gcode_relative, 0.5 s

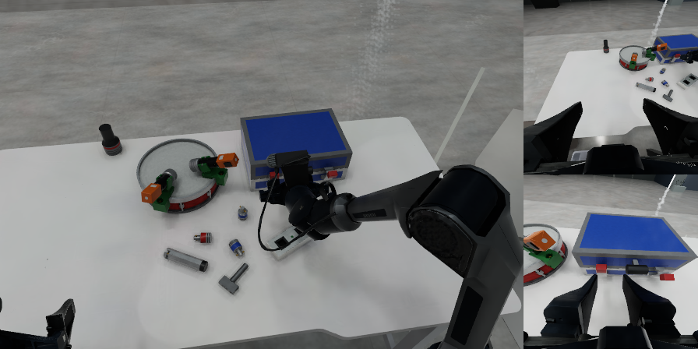R 405 -105 93, 83 6 -55, 7 -100 1, 39. L 98 303 223, 82 3 -57, 4 -100 0, 99. Camera -107 13 723, 65 -8 -76, -10 -99 2

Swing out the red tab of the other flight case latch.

T1 G91 G1 X4.8 Y10.1 Z-2.2 A-0.2 B0.1 C-0.1 S39.5
